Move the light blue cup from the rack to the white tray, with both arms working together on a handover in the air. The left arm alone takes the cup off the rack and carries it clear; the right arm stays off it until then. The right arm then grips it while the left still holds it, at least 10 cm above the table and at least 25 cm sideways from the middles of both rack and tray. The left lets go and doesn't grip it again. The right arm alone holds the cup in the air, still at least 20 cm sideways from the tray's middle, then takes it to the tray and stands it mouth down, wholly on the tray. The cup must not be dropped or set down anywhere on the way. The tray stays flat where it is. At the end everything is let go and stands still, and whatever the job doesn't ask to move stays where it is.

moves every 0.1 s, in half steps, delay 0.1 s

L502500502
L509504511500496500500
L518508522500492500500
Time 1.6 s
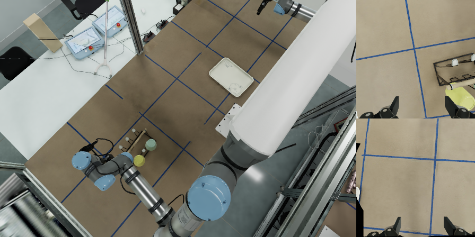C573 R648804554494600501557503582088 L394798271498600499576502566088

L533514537500486498500
L547520551500480498500
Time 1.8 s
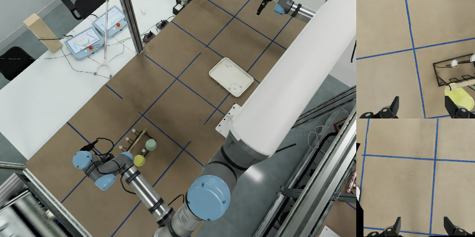C573 R648804554494600501557503582088 L395798273498600499574502567088

L562524562498474498500
L577530574498468498500
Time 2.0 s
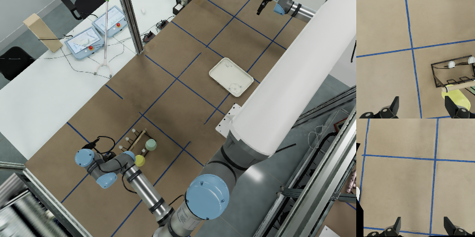C573 R648804554494600501557503582088 L398800276499600499571502570088

L590532583498464496500
L602536588498460496500
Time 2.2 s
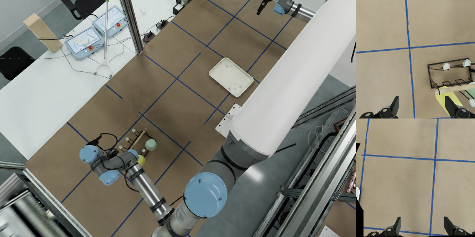C573 R648804554494600501557503582088 L401801279499600498567502574088

L614536591499458494500
L624538592499454494500
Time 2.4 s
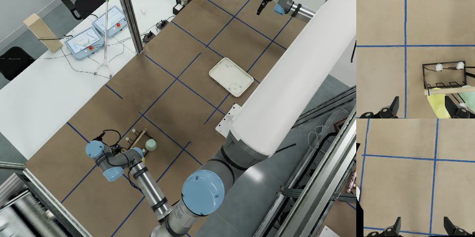C573 R648804554494600501557503582088 L407803285501600498561501579088

L634536591499454494500
L640536588499452492500
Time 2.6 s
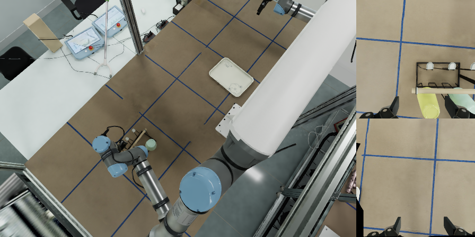C573 R648804554494600501557503582088 L416806292502600498551501586088

L645532582499452492500
L645530576499454492500
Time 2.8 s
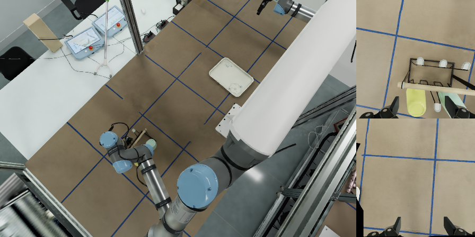C573 R648804554494600501557503582088 L423808296504600498545500589088

L644526568499454492500
L639522562499458492500
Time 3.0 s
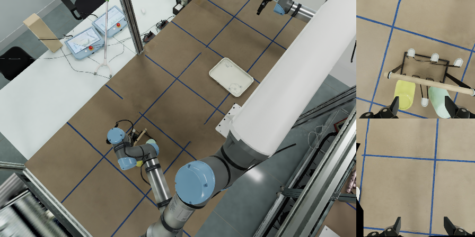C573 R648804554494600501557503582088 L431810301506600498536500593088

L630518553499460492500
L618514544499464492500
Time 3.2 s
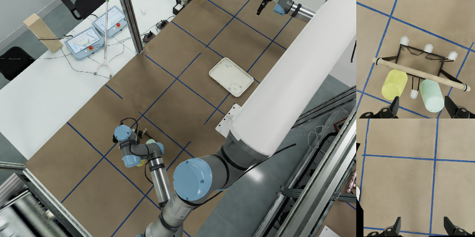C573 R648804554494600501557503582088 L440811304507600498527500596088

L601510536499470492500
L582508526499476494500
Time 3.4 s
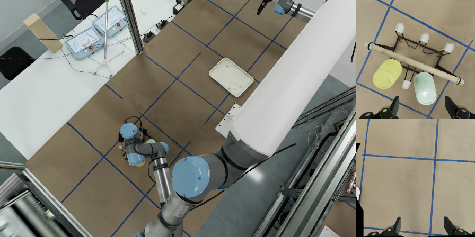C573 R648804554494600501557503582088 L447812307509600499519499598088

L561506518499482494500
L539504512498488496500
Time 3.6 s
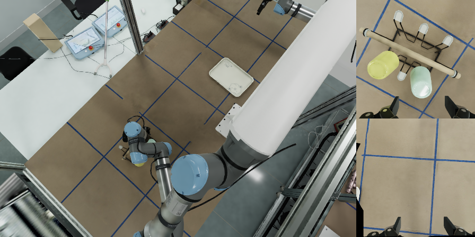C573 R648804554494600501557503582088 L452813309511599499514499599088

L524502506498494498500
L514500503
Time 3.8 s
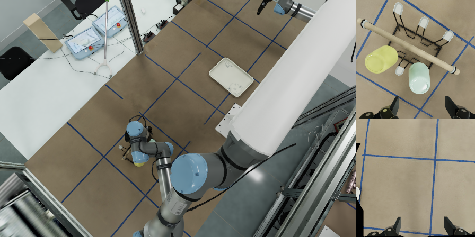C573 R648804554494600501557503582088 L455813310512599499511500599088

L506500503
hold
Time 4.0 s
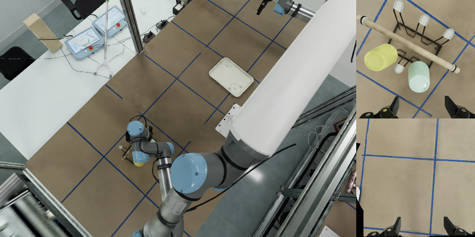C573 R648804554494600501557503582088 L456813310512599499510500599088

hold
hold
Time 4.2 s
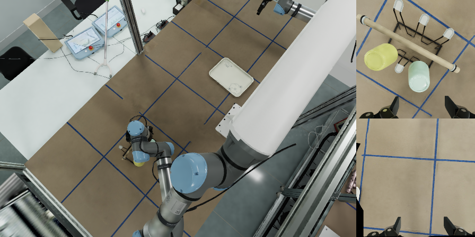C573 R648804554494600501557503582088 L456813310512599499510500599088

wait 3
L496520500
L488568501502500500500
L482614498504500500500
L480628494
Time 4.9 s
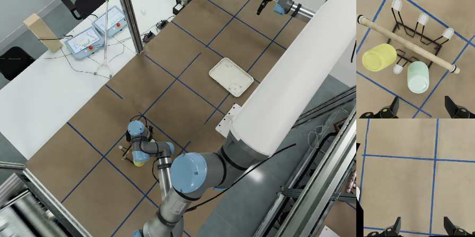C573 R648804554494600501557503582088 L456816311512599499510500599088

L485604491
L491570491
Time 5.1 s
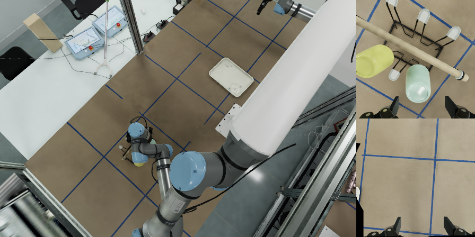C573 R648804554494600501557503582088 L455823311512599500510499599088

L495538493
L497520494
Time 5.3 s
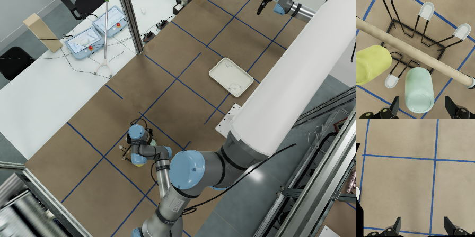C573 R648804554494600501557503582088 L454829310512599500510498599088

L498510496
L498504496
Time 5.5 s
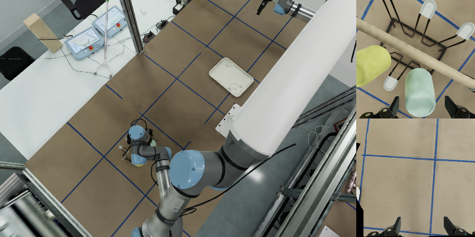C573 R648804554494600501557503582088 L454830310512599500510498599088

hold
hold
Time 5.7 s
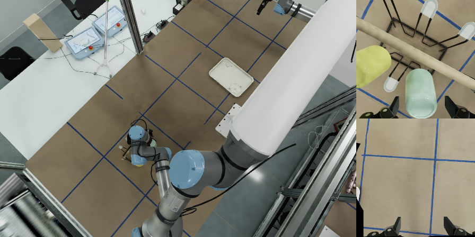C573 R648804554494600501557503582088 L454830310512599500510498599088

hold
hold
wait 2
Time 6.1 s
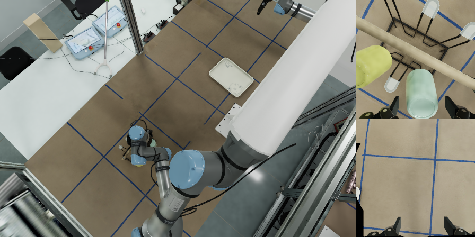C573 R648804554494600501557503582088 L454830310512599500510499599088

hold
hold
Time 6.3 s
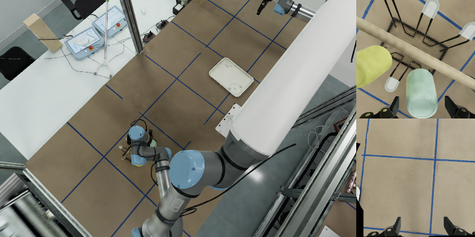C573 R648804554494600501557503582088 L454830310512599500510499599088

L500500502500500498460
L500500502500500498460
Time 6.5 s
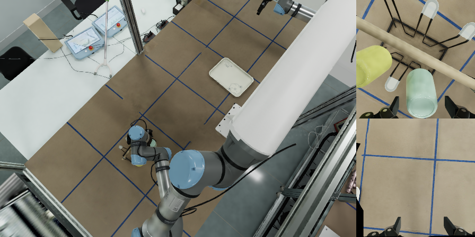C573 R648804554494600501557503582088 L454830310512599500510499599088

L500500500500500498460
hold
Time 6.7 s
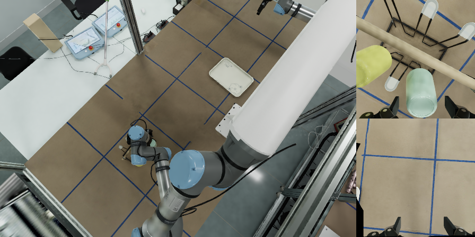C573 R648804554494600501557503582088 L454830310512599500510498599085

L500500500500500500460
L500500500500500500460
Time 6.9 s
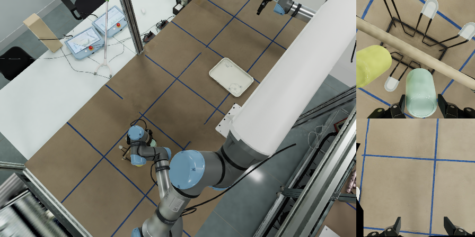C573 R648804554494600501557503582088 L454830310513599500510498599063

L502484500500500500460
L504470498500500500460
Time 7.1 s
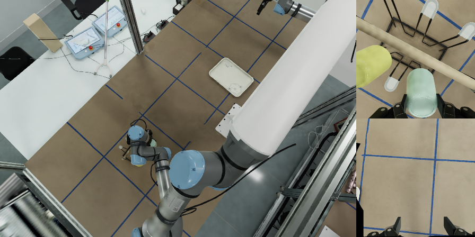C573 R648804554494600501557503582088 L454830310513599500510498599060

L510430497500500500460
L514396497
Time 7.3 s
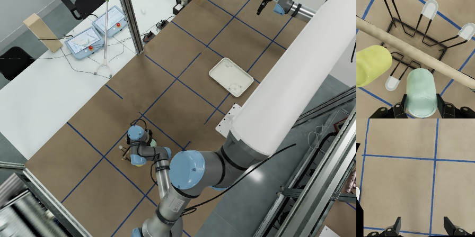C573 R648804554494600501557503582088 L454828310513599500510498599060

L520370496
L524352498
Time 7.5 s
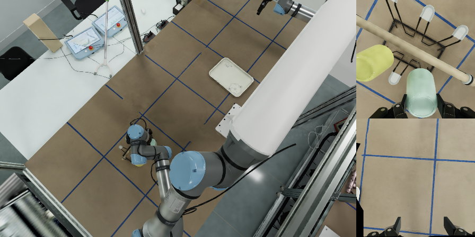C573 R648804554494600501557503582088 L455823310513599500510498599060

L533350515
L541352530
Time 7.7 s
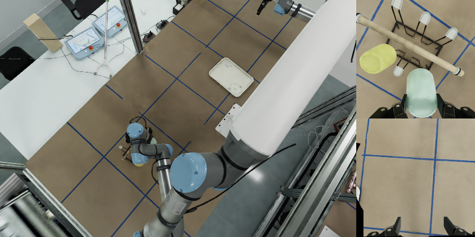C573 R648804554494600501557503582088 L456814310513599500510499599060

L553364557
L561376578
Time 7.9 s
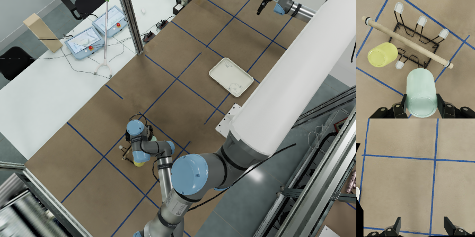C573 R648804554494600501557503582088 L458805311513599500510499599060

L559398578
L553416573
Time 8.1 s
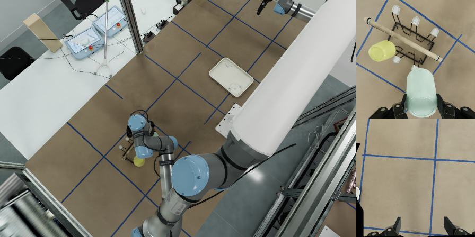C573 R648804554494600501557503582088 L461798316513599500510499599060

L537442552
L525464535
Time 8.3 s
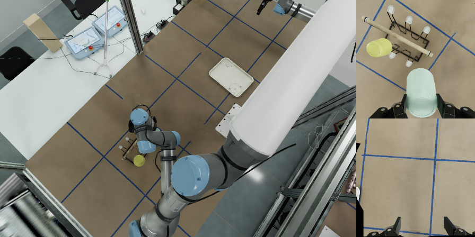C573 R648804554494600501557503582088 L465793320513599500510499599060

L514480519
L507490509
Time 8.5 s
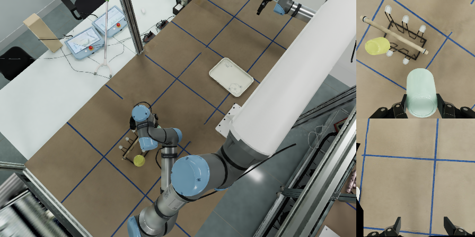C573 R648804554494600501557503582088 L466790323513599500510498599060

L506496505
L504498502
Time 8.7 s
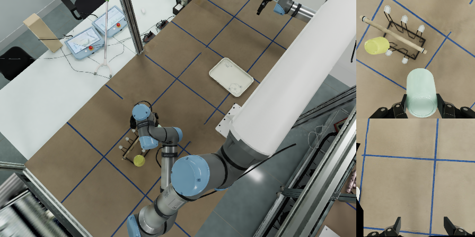C573 R648804554494600501557503582088 L467789323513599500510498599060

hold
hold
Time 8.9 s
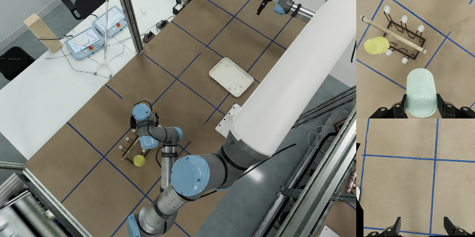C573 R648804554494600501557503582088 L467789324513599500510498599060

hold
hold
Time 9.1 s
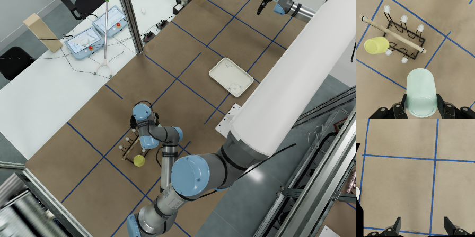C573 R648804554494600501557503582088 L467789324513599500510498599060

hold
L501502510
L510510543500498500490
L525520593500494498490
L548532651500490496490
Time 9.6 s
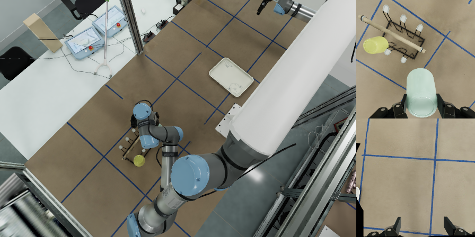C573 R648804554494600501557503582088 L468789326513599500510498599060

L580538711499488494490
L618536758499484492490
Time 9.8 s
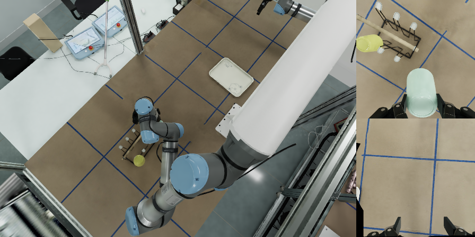C573 R648804554494600501557503582088 L470791333513599501508498600060

L604528711499488492490
L637520730499486490490
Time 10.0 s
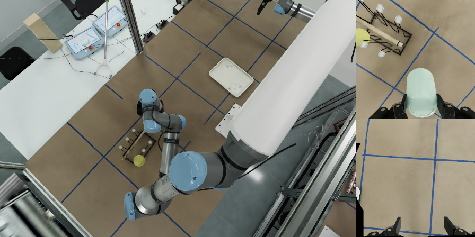C573 R648804554494600501557503582088 L476793348515599501505498600059

L672508742499484488490
L644502693499488490490
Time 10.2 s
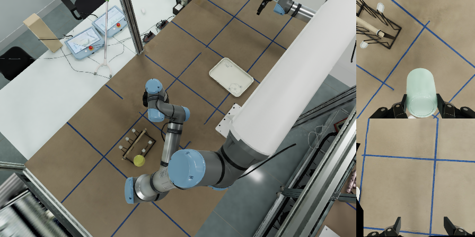C573 R648804554494600501557503582088 L483795361517599501502498600059

L675492706499486490490
L696480702497486488490
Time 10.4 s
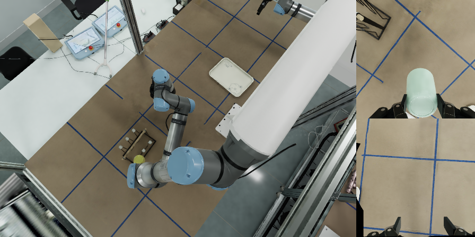C573 R648804554494600501557503582088 L493795375519598502499498600059

L658480658499488492490
L668472651499488490490
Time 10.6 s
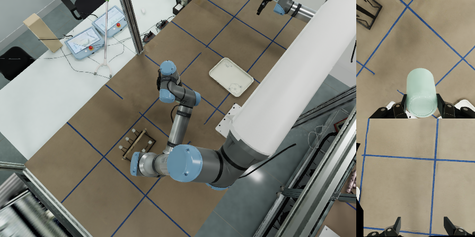C573 R648804554494600501557503582088 L504794387521598502497499600059

L656468630499490492490
L633470603499490492490
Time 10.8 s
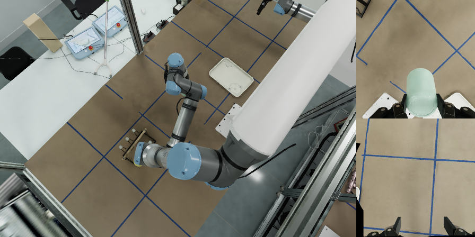C573 R648804554494600501557503582088 L513793396523597502494499600059

L596478571499494494490
L558486544
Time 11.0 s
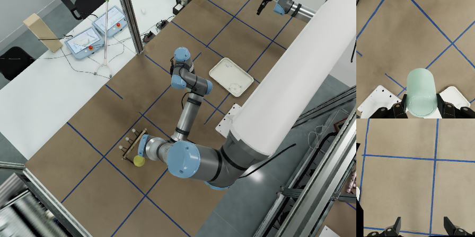C573 R648804554494600501557503582088 L522791403525597503492499600059

L530492523
L513496511
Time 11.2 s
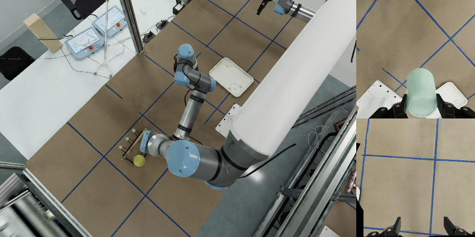C573 R648804554494600501557503582088 L526790406526597503491500600059

L506498505
hold
